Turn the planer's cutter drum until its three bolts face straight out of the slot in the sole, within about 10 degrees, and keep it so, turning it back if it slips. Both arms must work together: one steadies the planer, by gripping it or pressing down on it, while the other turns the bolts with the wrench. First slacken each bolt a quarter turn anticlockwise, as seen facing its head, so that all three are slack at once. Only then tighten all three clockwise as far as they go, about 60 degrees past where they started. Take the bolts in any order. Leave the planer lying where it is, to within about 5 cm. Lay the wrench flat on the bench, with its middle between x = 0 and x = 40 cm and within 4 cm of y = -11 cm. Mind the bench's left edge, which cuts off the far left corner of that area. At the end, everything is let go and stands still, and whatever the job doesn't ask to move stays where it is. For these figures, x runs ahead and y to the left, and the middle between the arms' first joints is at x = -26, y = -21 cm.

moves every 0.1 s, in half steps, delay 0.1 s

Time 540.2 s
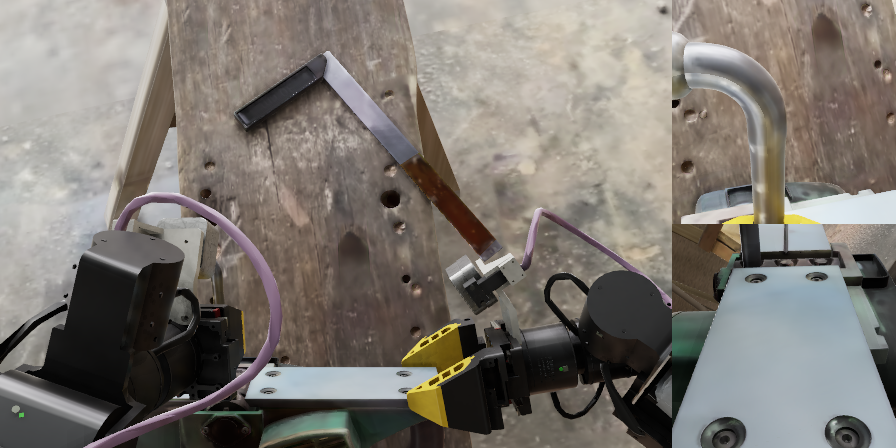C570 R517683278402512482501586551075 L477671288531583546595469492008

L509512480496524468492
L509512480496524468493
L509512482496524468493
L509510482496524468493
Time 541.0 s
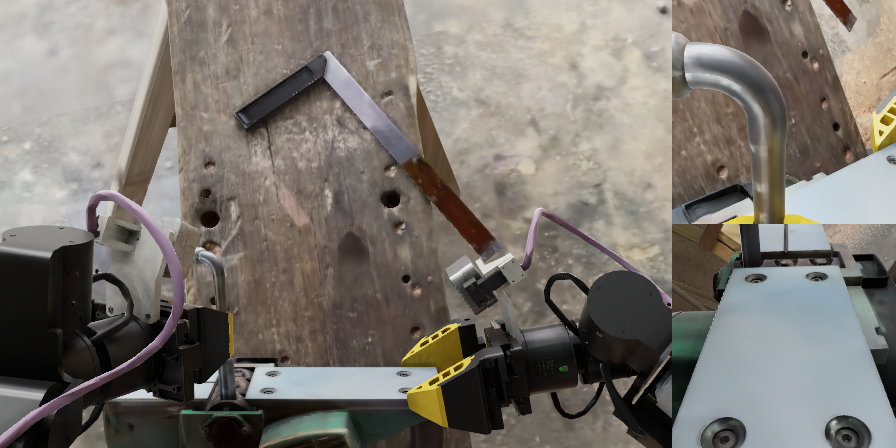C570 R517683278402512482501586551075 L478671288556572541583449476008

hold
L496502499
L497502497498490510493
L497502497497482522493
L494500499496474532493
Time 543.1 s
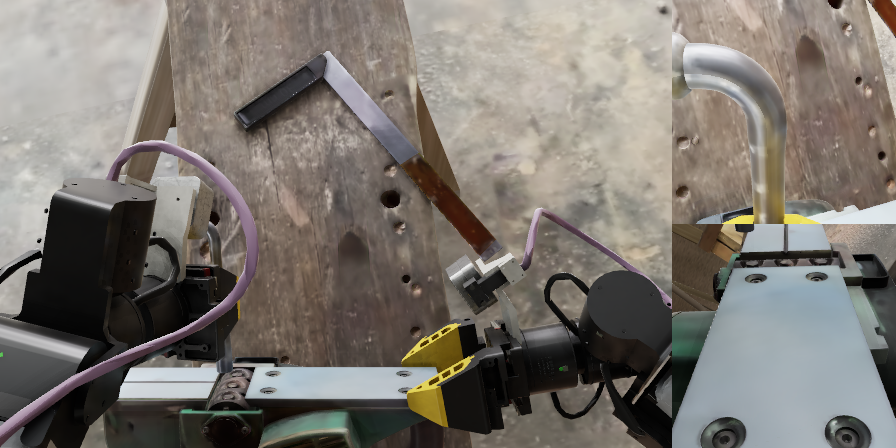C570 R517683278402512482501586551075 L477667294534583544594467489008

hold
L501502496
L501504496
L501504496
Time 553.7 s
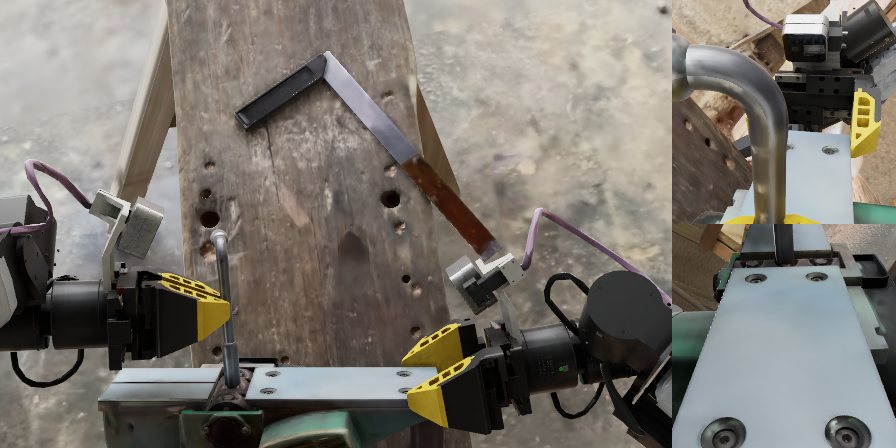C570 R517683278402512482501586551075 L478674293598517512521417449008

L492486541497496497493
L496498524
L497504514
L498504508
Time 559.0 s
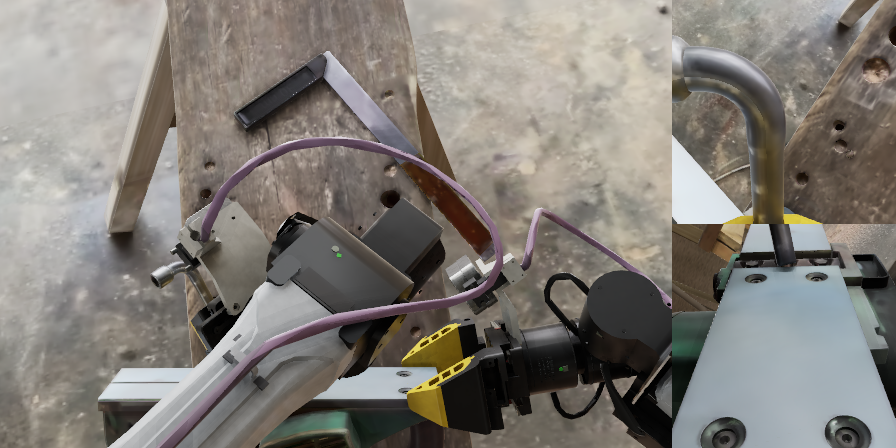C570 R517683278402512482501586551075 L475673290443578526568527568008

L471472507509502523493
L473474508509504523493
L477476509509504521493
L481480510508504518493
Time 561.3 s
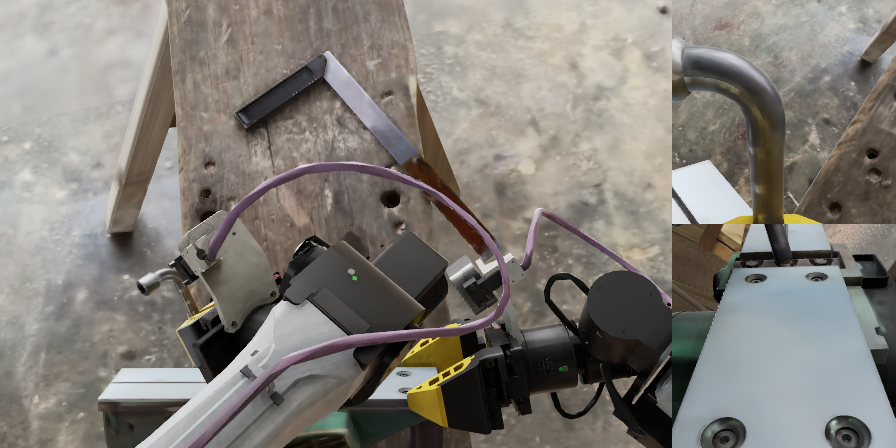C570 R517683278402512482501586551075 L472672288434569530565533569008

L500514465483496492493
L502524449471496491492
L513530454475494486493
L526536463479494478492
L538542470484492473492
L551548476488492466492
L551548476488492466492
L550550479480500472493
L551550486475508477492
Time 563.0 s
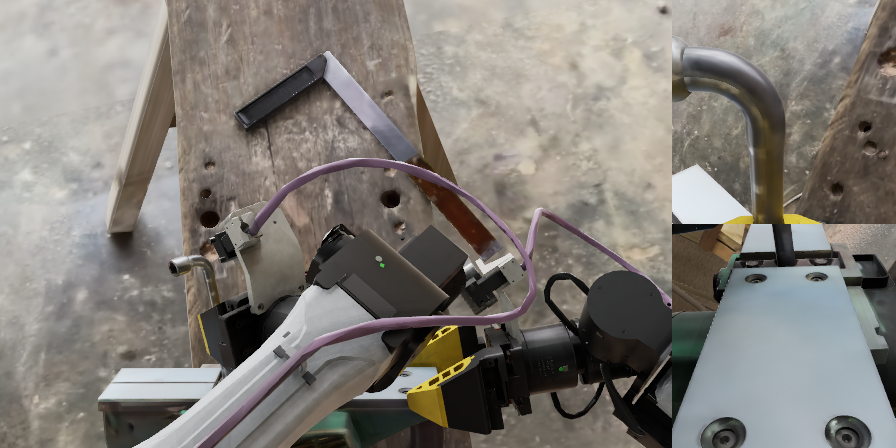C570 R517683278402512482501586551075 L476675290433569529572549550008

L507508496479514503492
L506508491484508500492
L504506491488504499492
L504506491488502499492
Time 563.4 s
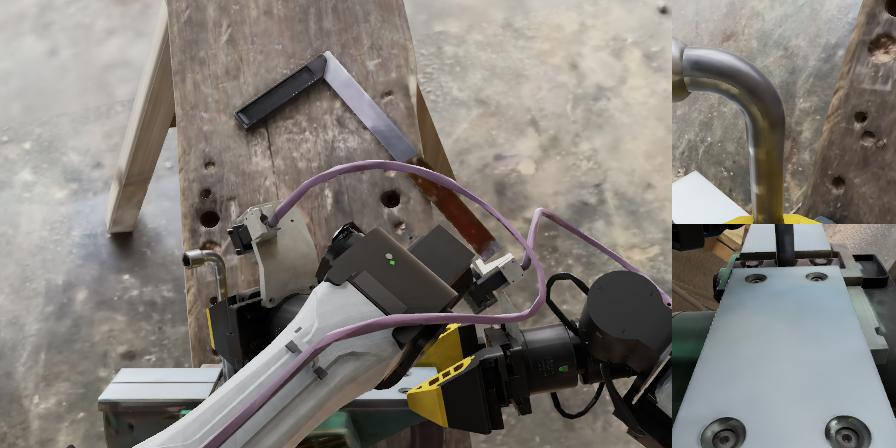C570 R517683278402512482501586551075 L477676291433569529573553543008

L504506491490502500492
L504506491490502500492
L502504490490500498492
L502504490492500498492
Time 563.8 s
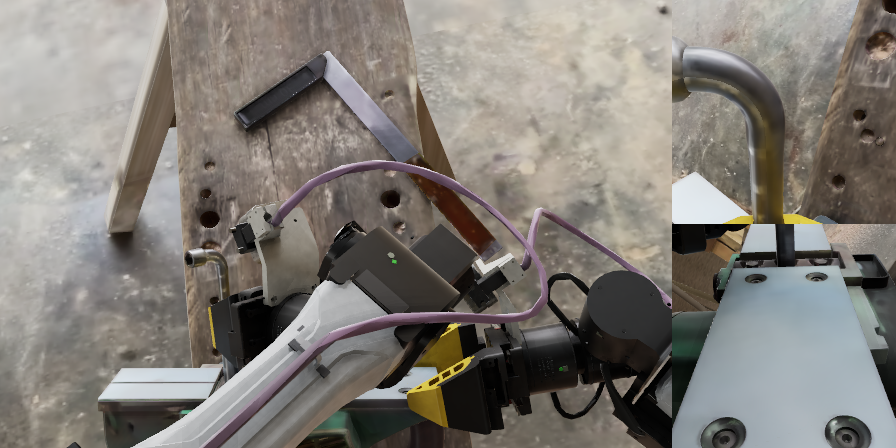C570 R517683278402512482501586551075 L477676291433569528573554541008

L500504490492498498492
L500502490495498497492
L500502490
L500502492
L500502492
L500504490496506484492
L501506488495514472492
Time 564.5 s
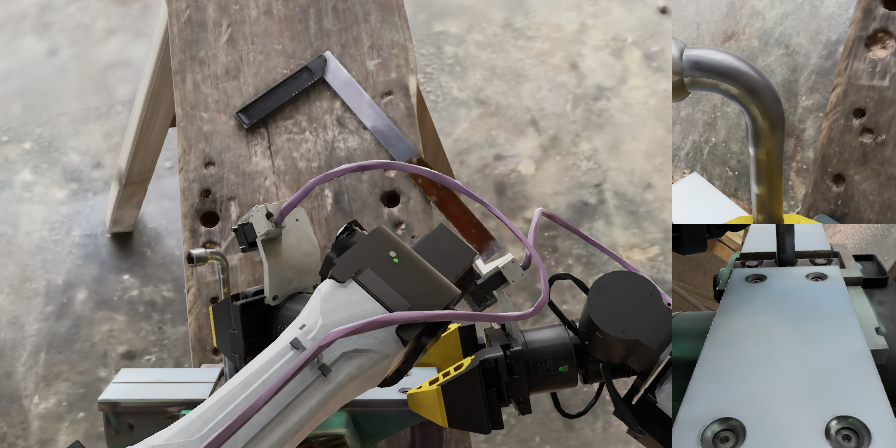C570 R517683278402512482501586551075 L477676291433569528574555539008

L499506487498522458492
L501508488497526452492
L503510488495530453493
L503510488494534457493
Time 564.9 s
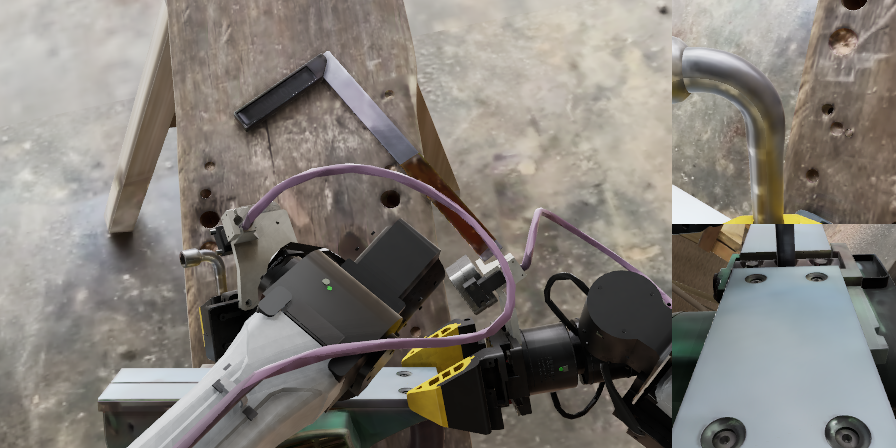C570 R517683278402512482501586551075 L476676291451580535586538535008

L503510486494534457493
L504510484494536457493
L506510485496536458493
L506510483496536458493
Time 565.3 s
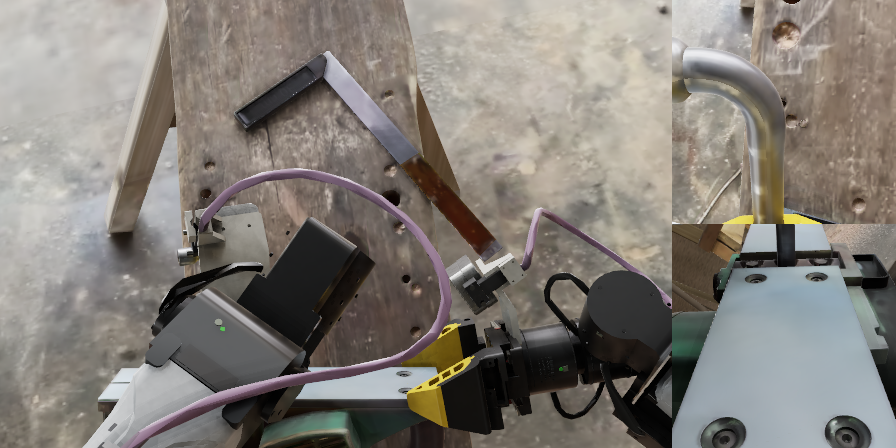C570 R517683278402512482501586551075 L476676291476588541596515523008

L507512481498536458493
L507512481498536458493
L507512479498536458493
L507512479498536456493
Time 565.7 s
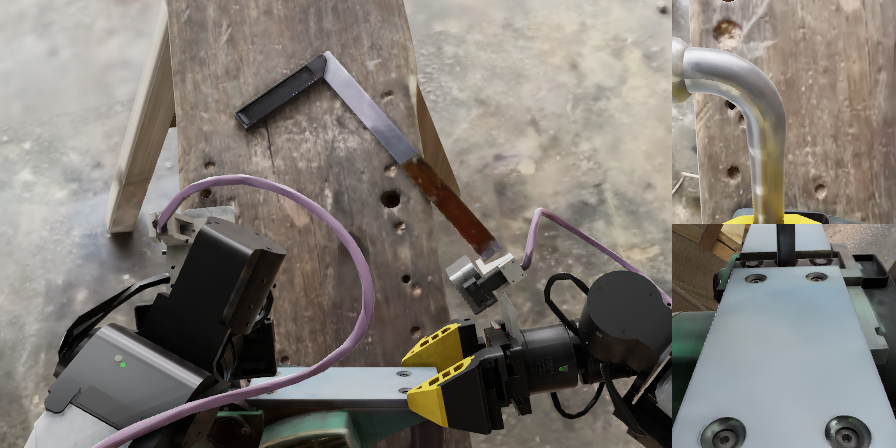C570 R517683278402512482501586551075 L477676291503589545599492509008

L510512478498536456493
L510512478499536454493
L510510478501536455493
L512510478501534455493
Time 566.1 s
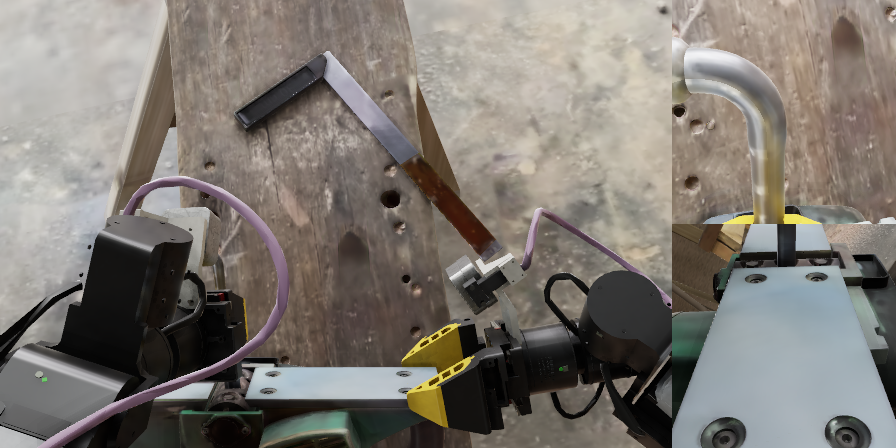C570 R517683278402512482501586551075 L477677291530585544595469495008

L512508478503534455493
L511508480503534453493
L511508480503534453493
L511506482504534451493
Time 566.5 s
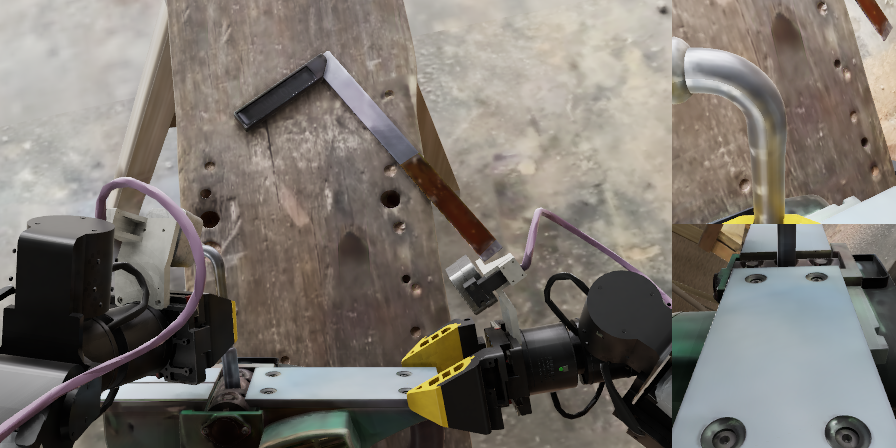C570 R517683278402512482501586551075 L477677291554574540584448482008

L511506482505530456493
L511504482503526462493
L510504484504524466493
L508504483504522466493
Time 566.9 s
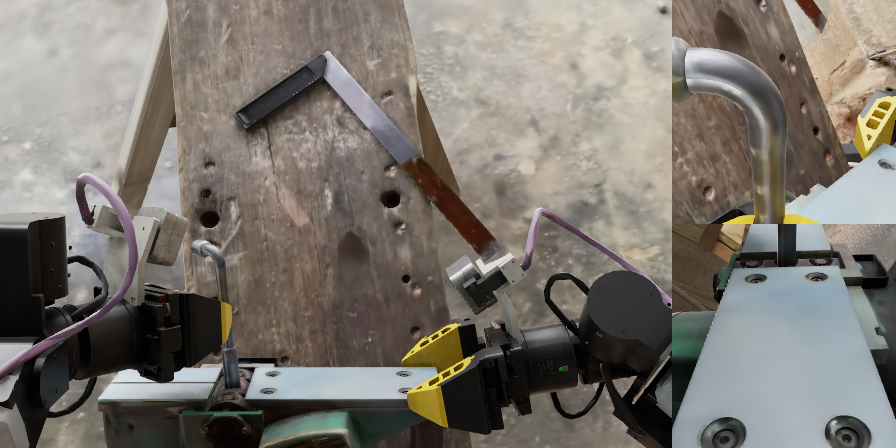C570 R517683278402512482501586551075 L477677292573560533569433471008

L508504485504522466493
L505504487502520467493
L505504487501514478493
L500500500500500500493
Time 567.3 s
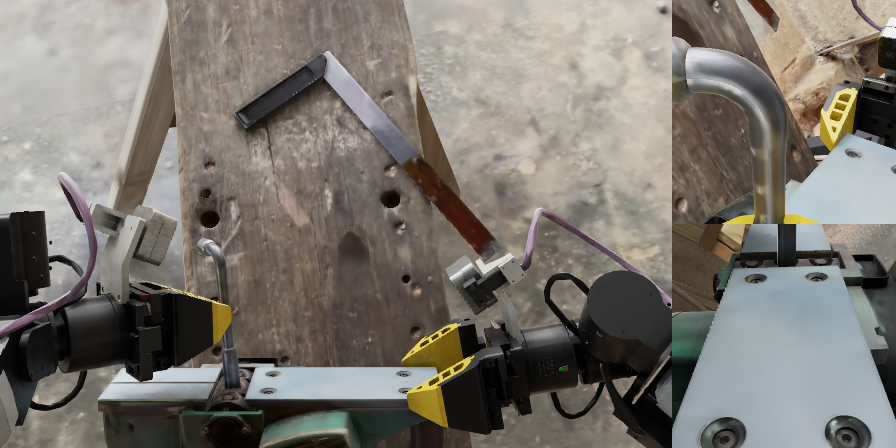C570 R517683278402512482501586551075 L477677291584547527554424464008

L500500500500500500493
hold
hold
L500498498501492513493
L502496499502484525493
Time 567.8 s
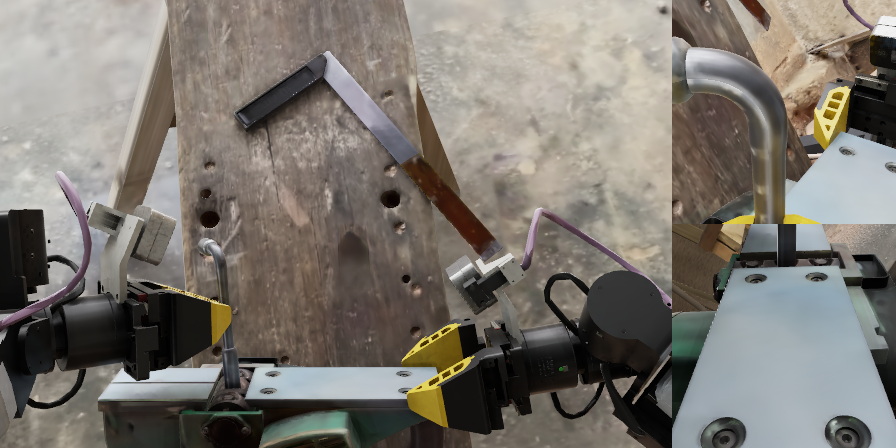C570 R517683278402512482501586551075 L477677291585546527553424463008

L500498498502478535493
L500498500501474539493
L496490517498478526493
L491480535497482514493
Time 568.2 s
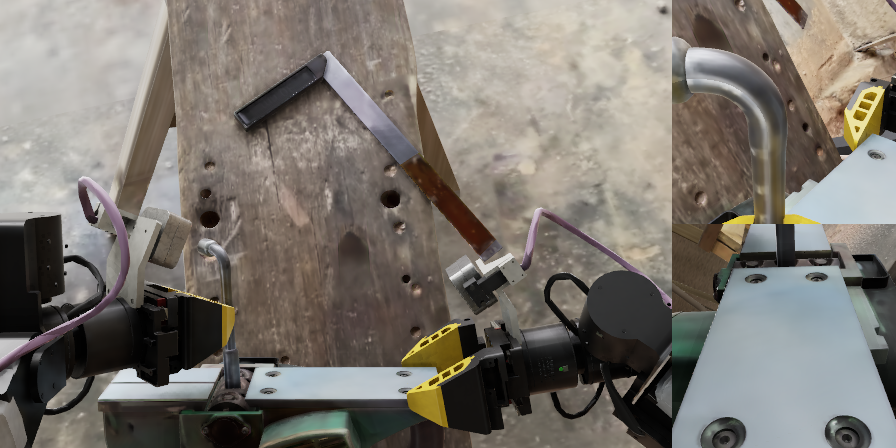C570 R517683278402512482501586551075 L478676291574559533568435465008

L490472549497488503493
L490462559502490500493
L491458553509492498493
L493460544517492498493
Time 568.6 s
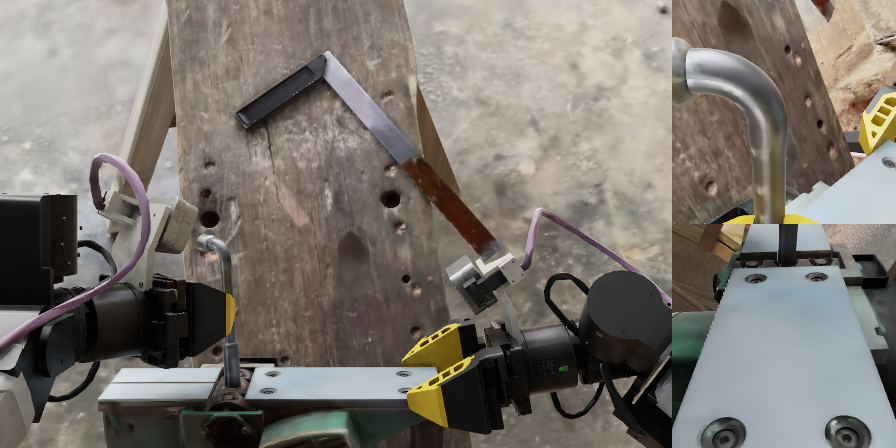C570 R517683278402512482501586551075 L478676293570565529572435474008

L493472535518494500493
L490482531516494502493
L490482533518494502493
L489480534520494503493
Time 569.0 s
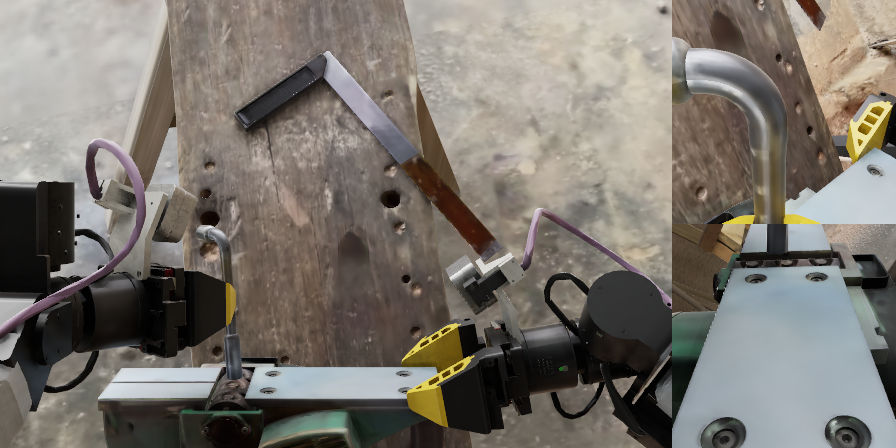C570 R517683278402512482501586551075 L478674294571565529571434475008

L492480533520496503493
L492482531520496503493
L493484527518498502493
L494486523516498504493
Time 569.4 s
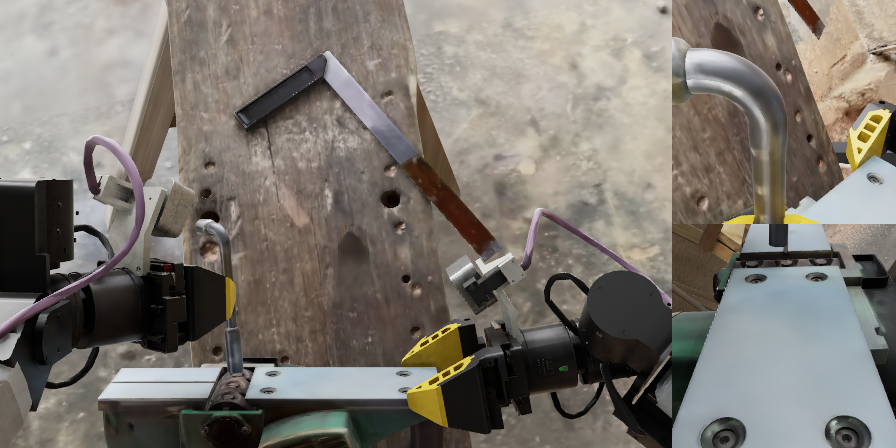C570 R517683278402512482501586551075 L478673296571564531571434474008

L494490515512498503493
L493492511508498502493
L495494505
hold
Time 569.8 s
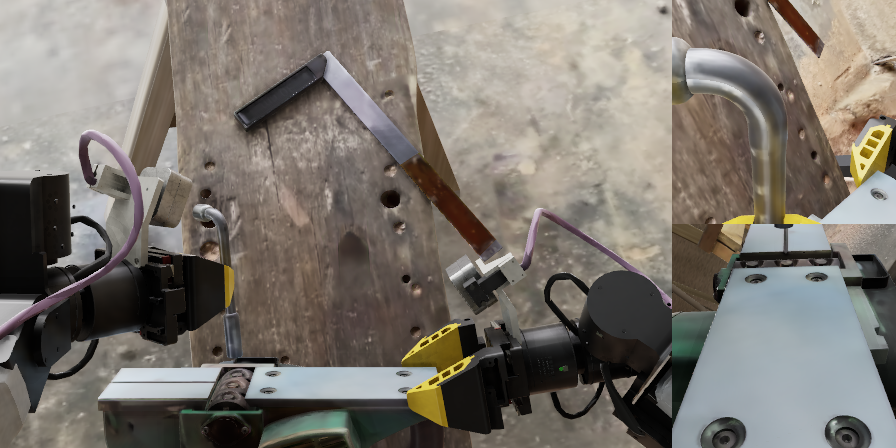C570 R517683278402512482501586551075 L478672298570562535571437471008

hold
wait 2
L498508501493488511493
L493514504487476519493
L490520506483464527493
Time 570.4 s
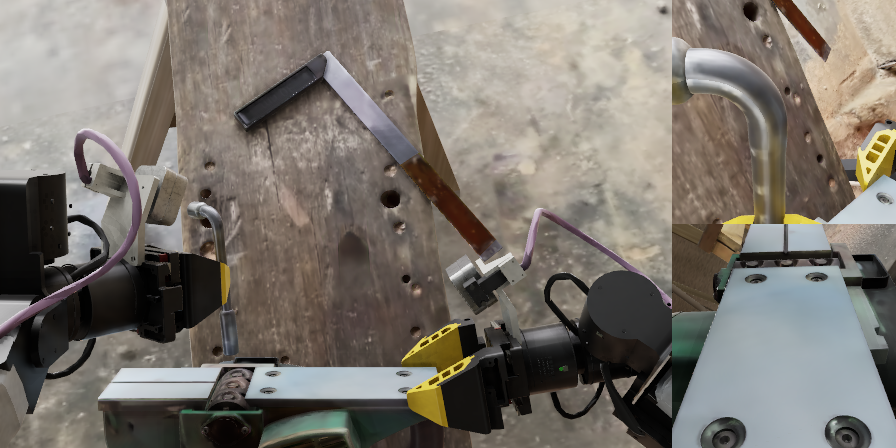C570 R517683278402512482501586551075 L476672299567564537574438473008

L491524504480460530493
L486526505480454532493
L480528505479452534493
L476524504481450535493
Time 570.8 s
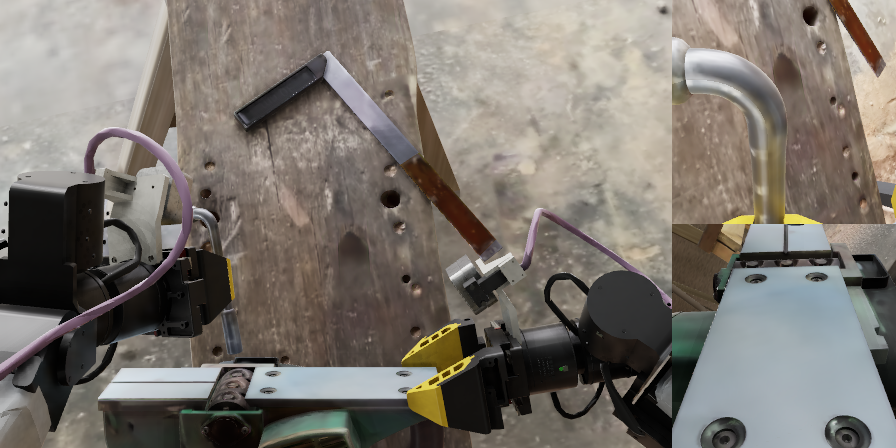C570 R517683278402512482501586551075 L476675299550576542585449491008

L474522504483448535493
L473522500485446535493
L472522497487446536493
L469524492487448536493
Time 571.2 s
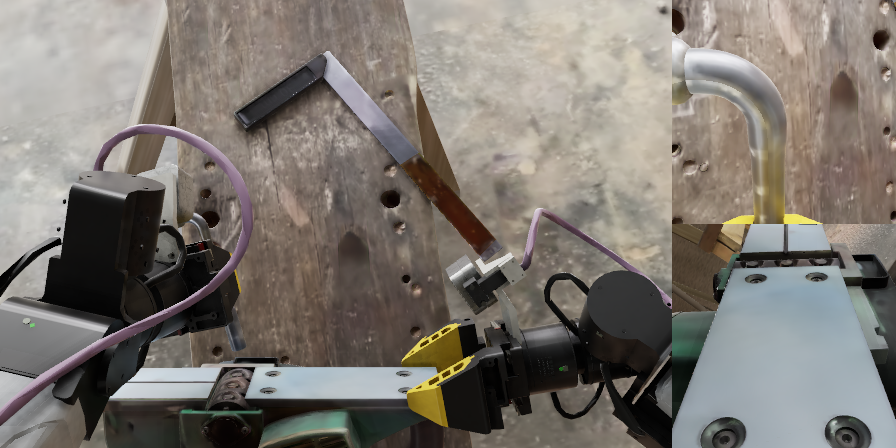C570 R517683278402512482501586551075 L475676300528584546592463513008

L468524488488450534493
L472526489489462526493
L475528484488470522493
L478526480489474520492
